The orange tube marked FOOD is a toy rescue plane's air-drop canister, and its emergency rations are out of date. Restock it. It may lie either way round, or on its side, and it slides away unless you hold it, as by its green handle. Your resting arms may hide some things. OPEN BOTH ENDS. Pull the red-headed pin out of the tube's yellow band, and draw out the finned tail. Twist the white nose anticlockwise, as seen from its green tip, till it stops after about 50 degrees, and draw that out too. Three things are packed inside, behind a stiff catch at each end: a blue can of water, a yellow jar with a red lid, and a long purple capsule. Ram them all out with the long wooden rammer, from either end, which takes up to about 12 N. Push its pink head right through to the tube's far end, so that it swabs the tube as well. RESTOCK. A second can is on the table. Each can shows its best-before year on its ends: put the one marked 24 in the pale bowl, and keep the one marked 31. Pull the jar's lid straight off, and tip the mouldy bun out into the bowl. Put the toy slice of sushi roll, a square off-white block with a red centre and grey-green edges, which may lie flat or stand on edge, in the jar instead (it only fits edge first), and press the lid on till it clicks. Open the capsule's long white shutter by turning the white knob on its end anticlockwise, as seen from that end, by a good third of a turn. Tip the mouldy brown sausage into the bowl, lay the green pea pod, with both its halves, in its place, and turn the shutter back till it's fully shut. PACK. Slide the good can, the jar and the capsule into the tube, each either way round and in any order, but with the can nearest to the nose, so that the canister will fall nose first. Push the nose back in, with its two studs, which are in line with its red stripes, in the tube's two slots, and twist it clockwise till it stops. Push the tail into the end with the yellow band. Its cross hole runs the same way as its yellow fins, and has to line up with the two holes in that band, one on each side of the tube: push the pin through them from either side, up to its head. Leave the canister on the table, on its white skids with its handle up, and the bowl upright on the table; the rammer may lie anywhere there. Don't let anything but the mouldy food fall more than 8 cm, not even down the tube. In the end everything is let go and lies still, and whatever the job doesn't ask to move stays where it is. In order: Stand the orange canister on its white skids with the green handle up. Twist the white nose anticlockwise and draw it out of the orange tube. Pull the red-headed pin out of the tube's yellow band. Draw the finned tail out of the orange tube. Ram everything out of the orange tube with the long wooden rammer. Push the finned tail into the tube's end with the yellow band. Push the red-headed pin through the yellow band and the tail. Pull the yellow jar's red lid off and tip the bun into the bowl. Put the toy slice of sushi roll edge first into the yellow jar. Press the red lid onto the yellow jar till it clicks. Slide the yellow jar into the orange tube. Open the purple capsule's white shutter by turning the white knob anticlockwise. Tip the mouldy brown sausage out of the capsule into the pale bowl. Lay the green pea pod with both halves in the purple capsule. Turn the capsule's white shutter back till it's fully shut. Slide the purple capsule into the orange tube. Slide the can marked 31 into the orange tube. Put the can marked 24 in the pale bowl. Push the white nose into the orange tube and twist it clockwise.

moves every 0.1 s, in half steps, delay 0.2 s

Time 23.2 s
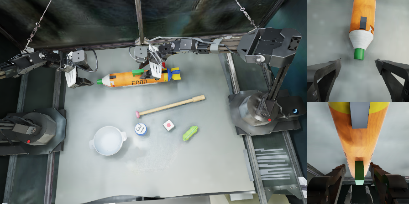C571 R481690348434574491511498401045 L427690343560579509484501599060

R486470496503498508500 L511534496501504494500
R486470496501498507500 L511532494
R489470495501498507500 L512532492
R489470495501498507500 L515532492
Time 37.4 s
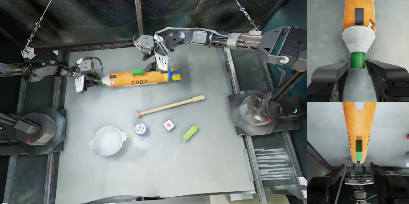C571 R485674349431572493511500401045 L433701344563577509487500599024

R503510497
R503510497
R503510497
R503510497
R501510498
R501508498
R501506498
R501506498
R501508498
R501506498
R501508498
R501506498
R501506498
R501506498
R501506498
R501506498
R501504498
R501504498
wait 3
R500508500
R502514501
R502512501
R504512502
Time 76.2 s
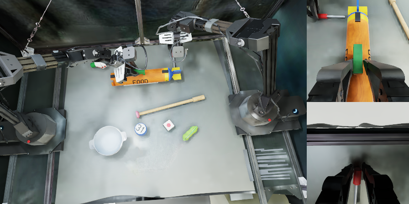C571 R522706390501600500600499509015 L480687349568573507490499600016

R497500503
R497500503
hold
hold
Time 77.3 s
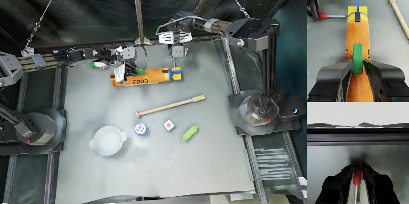C571 R522706390501600500600499509015 L480687349568573507490499600016

R501500498502500501517
R502500496
R504500495
R504498495
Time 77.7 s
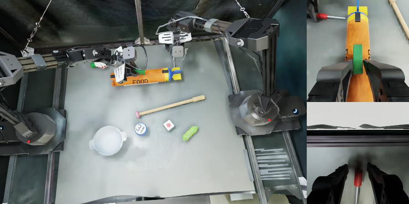C571 R521706390500600501600500509036 L480687349568573507490499600016

R504498495
R504498495
R504498495
R503496497
R503496497
R502484496
R501472498
R502452496497504501500
R497430501500506504500
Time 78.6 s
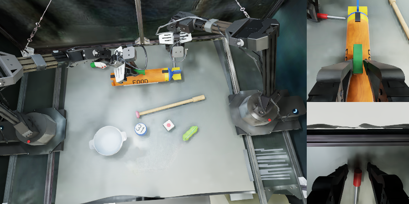C571 R522706390502600500600498509036 L480687349568573507490499600016

R497420497498514510500
R499420493494522513500
R504430486491532515500
R506442483488536516500
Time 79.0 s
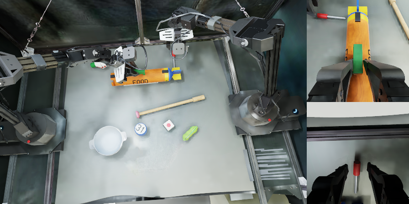C571 R523697388499600496600501503036 L480687349568573507490499600016

R509450476486540516500
R513460467484540515500
R517464464483540517500
R516466461483540518500
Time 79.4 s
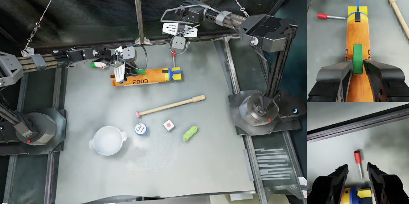C571 R524690384490599490598508479036 L480687349568573507490499600016

R518470462483542517500
R517472459483542517500
R518478457483542517500
R515480458483542517500
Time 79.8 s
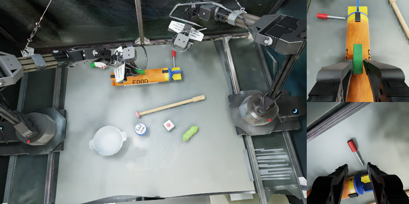C571 R527686377478596483589513455036 L480687349568573507490499600016

R516484457482542516500
R514486456481542518500
R514490456481542518500
R513492458483542517500
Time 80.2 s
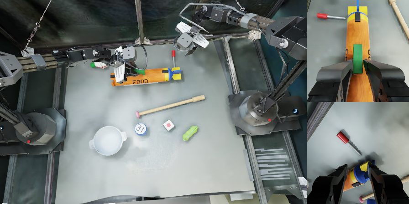C571 R530684370465592481574514434036 L480687349568573507490499600016

R510496459482542516500
R507498457482544516500
R505502460482544516500
R502506461482544516500
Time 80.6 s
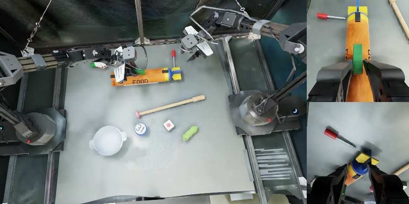C571 R532684363452586482554512416036 L480687349568573507490499600016

R500510467481542518500
R499512469479542517500
R492516474483540514500
R486520478483536512500
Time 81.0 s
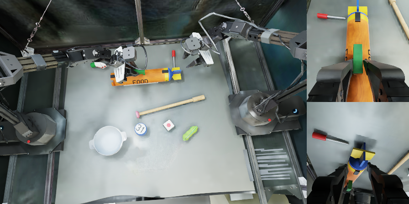C571 R532685357440579487530507405036 L480687349568573507490499600016

R475528482487528509500
R473532483490518507500
R476532485492510503500
R483530485493506501500
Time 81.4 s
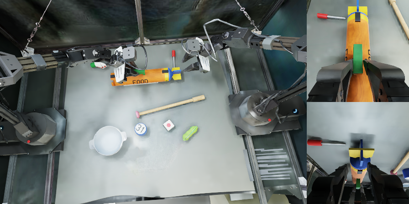C571 R528689355433574494512503401036 L480687349568573507490499600016

R484526488
R485526489
R487524490
R489518490
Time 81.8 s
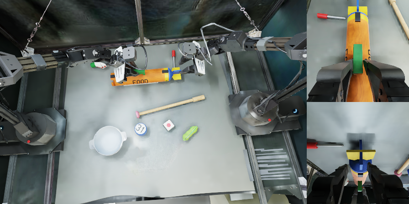C571 R526692354433574495510501400036 L480687349568573507490499600016

R489518490
R487518490
R488516492
R492510494
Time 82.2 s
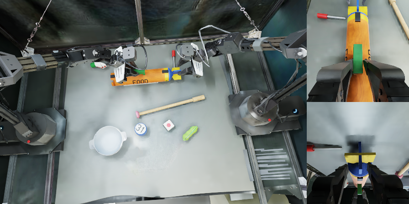C571 R524694354433574494509501400036 L480687349568573507490499600016

R495506496
R495504496
R495504496
R495504496
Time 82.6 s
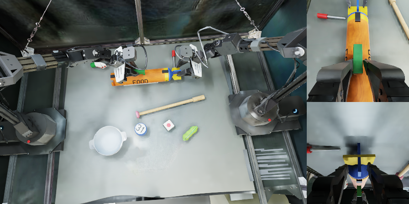C571 R524695353433574494509501400036 L480687349568573507490499600016

R495504496
R495504496
R495502496
R495502496
R496500498
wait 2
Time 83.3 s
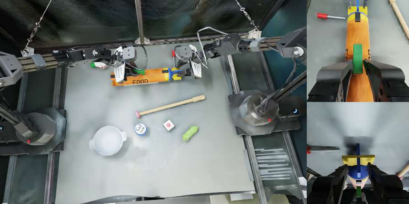C571 R523696353433574494509500400036 L480687349568573507490499600016

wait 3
R498498499500500500465
R498498499500500500465
R498500499500498500479
R500500500500500500495
R502500501498500499495
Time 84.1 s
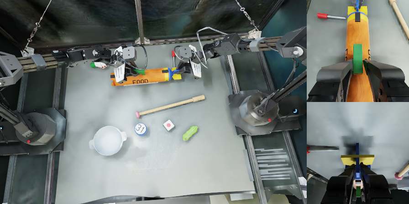C571 R523696353433574493510500401006 L480687349568573508490499599016

R501500503500500500495
hold
hold
hold
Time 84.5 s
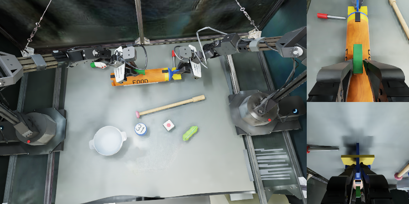C571 R523696353433574493511500401006 L480687349568573508490499599016

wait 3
R504498502
R506500501
R514498502
R523498502
R536500503
R544500505
R548498505
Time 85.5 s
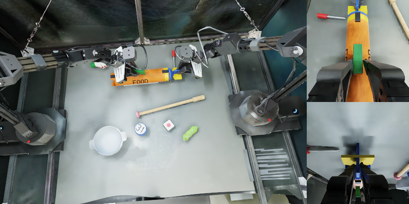C571 R525696353433574492511500401006 L480687349568573507490499600016

R548498505
R545492499502500496495
R542486495504500495495
R537482497510498492495
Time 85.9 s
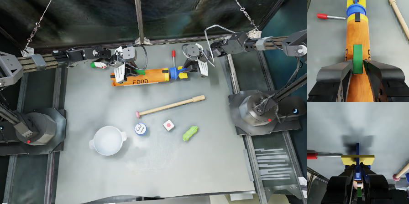C571 R532695355433574493510500401006 L480687349568573507490499600016

R536482499515496487495
R530486501524494482495
R527490504532492479495
R522492504538490480495
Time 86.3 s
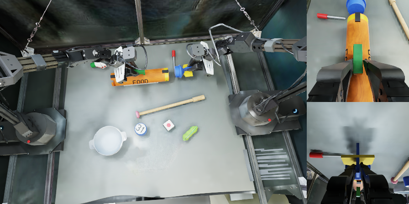C571 R538692356438579499512508401006 L480687349568573507490499600016

R518492504541490479495
R518494508542492482495
R518494513545492483495
R520496518546492486495
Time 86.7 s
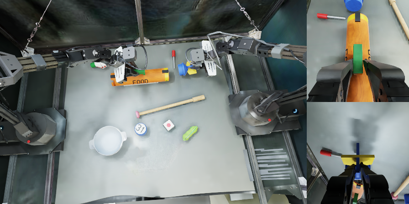C571 R541690357448584515519529406006 L480687349568573507490499600016

R519494520548492491495
R519494524548492496495
R518494528549492499495
R520494533547494504495
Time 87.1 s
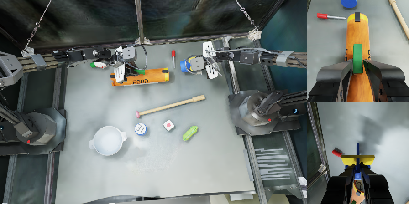C571 R544689362452580536525552419006 L480687349568573507490499600016

R519494535544492509495
R517500534535488519495
R516506532527484522495
R511512523513482528495
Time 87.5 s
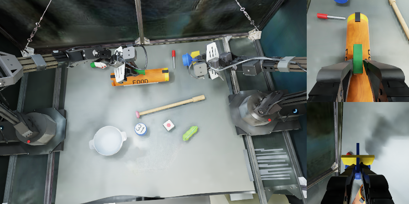C571 R547688369447565554523572435006 L480687349568573507490499600016

R508518512500482533495
R506522501486482535495
R506524496479482536495
R504526491476484533495
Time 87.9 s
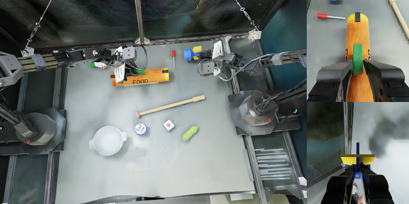C571 R549690375432552552513578439006 L480687349568573507490499600016

R502524492479488526495
R498516490485490517495
R497512492492494512495
R497512492494496508495
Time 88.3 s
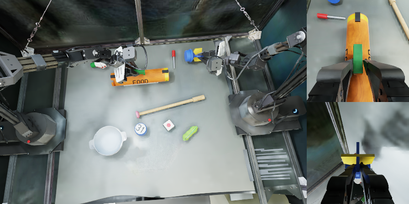C571 R550695375421546541506572431006 L480687349568573507490499600016

R499514493494496508495
R499510493495498506495
R499510493
R499510493
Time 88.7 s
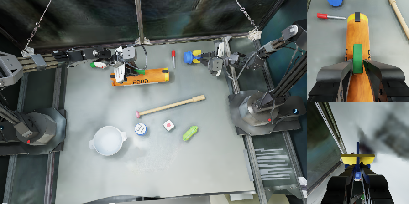C571 R550697375419545539505570429006 L480687349568573507490499600016

R499510493
R501508489
R501508489
R502508490
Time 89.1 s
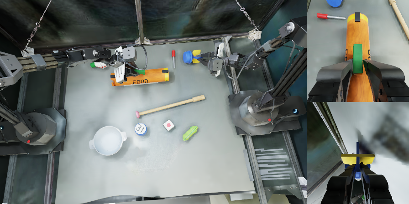C571 R549698375419543539503571429006 L480687349568573507490499600016

R501508489
R501508487
R501508487
R503508488
R503508488
R501508487
R501508487
R501508487
R503508488
R503508488
R501508487
R501508487498498499537
R501508487496498498537
R502504490497500501527
R501500489497498503508
R499500488
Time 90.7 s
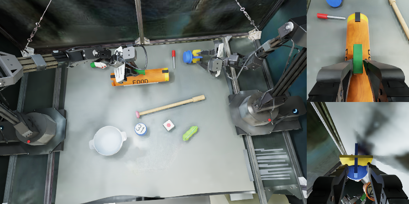C571 R550699375419544539504571429041 L480687349568573507490499600016

R499500488
R500500491
R500498491
R500498491
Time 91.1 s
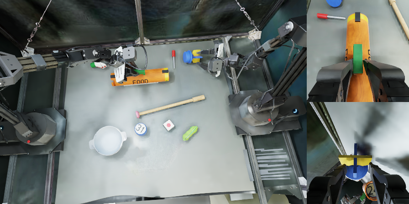C571 R550699375419544538505570429042 L480687349568573507490499600016

R500498491
R500498491
R510492487
R519486482
R533476471496500500500
R541470459494500499500
R541472444487498494500
R539474434481496489500
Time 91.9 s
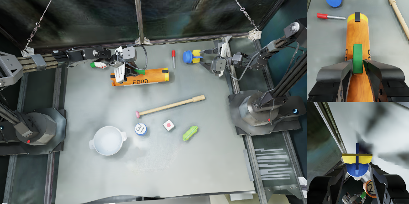C571 R555696373419545538505570429042 L480687349568573507490499600016

R529480428478496481500
R522484424476496476500
R513490424477498474500
R506494426479496475500
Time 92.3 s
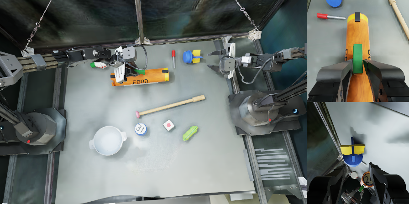C571 R561690365425556534510560421042 L480687349568573507490499600016

R501496428481494476500
R499498431481496476500
R497500435482496476500
R495500440482494476500
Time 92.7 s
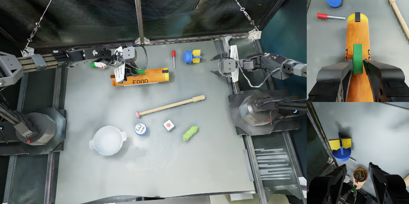C571 R562687354434570527516548414042 L480687349568573507490499600016

R493500444483494479500
R492500446483496479500
R489502444482496476500
R485502442481494474500
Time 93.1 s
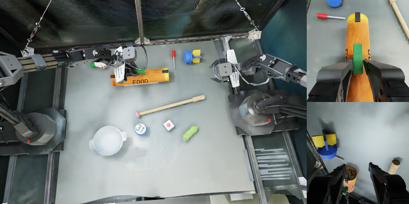C571 R560687344442580518520535409042 L480687349568573507490499600016

R484508440479494470500
R484512440477494469500
R492512461484494477500
R493518468487496481500
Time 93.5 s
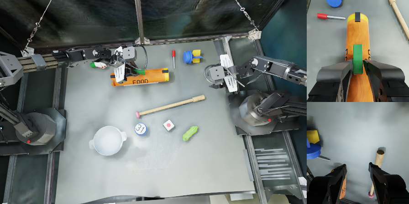C571 R557687334455589506524519405042 L480687349568573507490499600016

R493520472487500481500
R491522467487498481500
R497518474490498484500
R497516483492498488500
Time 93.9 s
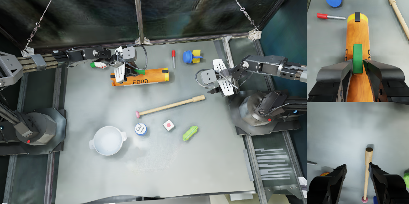C571 R555689329464593498526508404042 L480687349568573507490499600016

R497516488493498490500
R497516488493498490500
R497516488493500490500
R499514488495500491500
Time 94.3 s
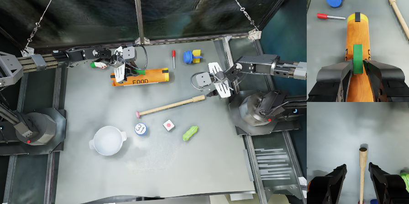C571 R554692326469595494527503404042 L480687349568573507490499600016

R500514491496498494500
R499516493
R500510496
R500506496
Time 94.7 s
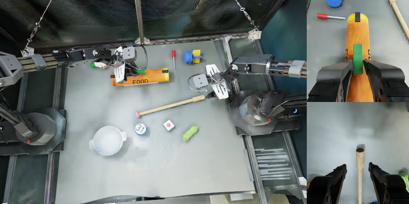C571 R553694325472596492526500403042 L480687349568573507490499600016

R502506496
R504506495
R504504495
R504504495
R504504495
R504504495
R504504495
R504504495
R504504495
R504504495
R504504495
R503504497
R503504497
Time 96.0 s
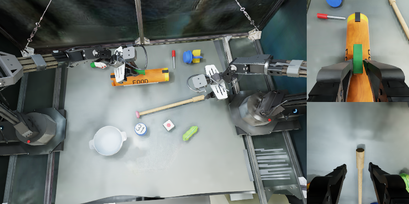C571 R553694325472596492527500404042 L480687349568573507490499600016

R503504499
R503502499
R503502499
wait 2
R499510497
R497520497
R495532496
R494534495
R494532495
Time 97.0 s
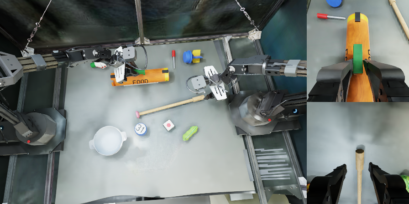C571 R552697325473596492527500404042 L480687349568573507490499600016

R495526496
R498522495
R499520497
R500520496
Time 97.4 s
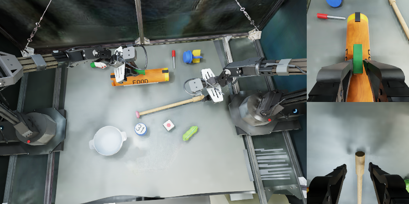C571 R551701324472596492527500404042 L480687349568573507490499600016

R500520496
R500514496
R502512496
R503508497
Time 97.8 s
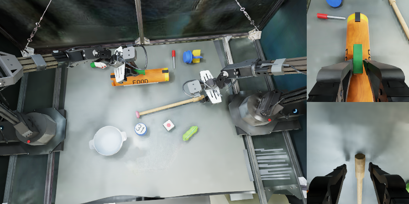C571 R550704324472596492527500404042 L480687349568573507490499600016

R503506499
R505504498
R505504498
R505502498
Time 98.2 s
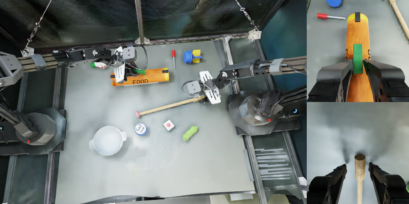C571 R550705324472596492527500404042 L480687349568573507490499600016

R505502498
R503502499
R503502499
R505504498
R505502498
R503502497
R503502497
R503502497
R503502497
R504502500499502497465
R504502500499502497465
R503502499499500497478
R503500499500500500488
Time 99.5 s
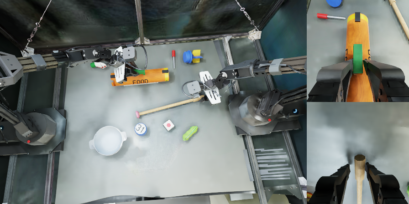C571 R550705324473596492527499404020 L480687349568573507490499600016

R503502499498500499488
R503500499500500500488
hold
hold
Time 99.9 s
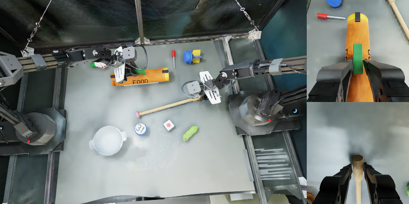C571 R550705324473596492527500404020 L480687349568573507490499600016

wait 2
R503498499
R500496500
R500480500
R499464502
R500434509
R503410517501502503490
